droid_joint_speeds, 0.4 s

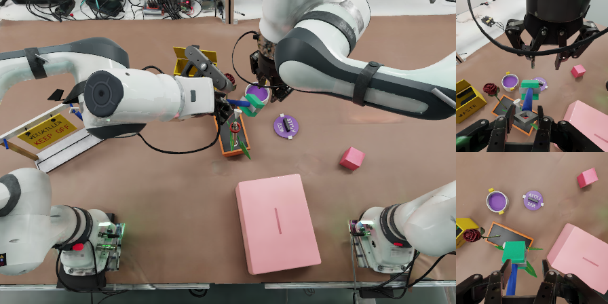R joints 33 -4 20 -103 1 100 106, 320 -86 417, 0 -1 -100, -78 -62 1, 48. L joints -83 -25 19 -139 32 152 -35, 278 27 435, 40 -52 -76, -78 -63 2, 36. Camera -77 22 1045, 34 0 -94, -1 -100 0

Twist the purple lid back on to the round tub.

[-0.06, -0.03, -0.13, -0.18, 0.01, 0.14, -0.49, 0.44, 0.02, -0.08, 0.03, 0.19, -0.13, -0.49, 0.04, 1.00]
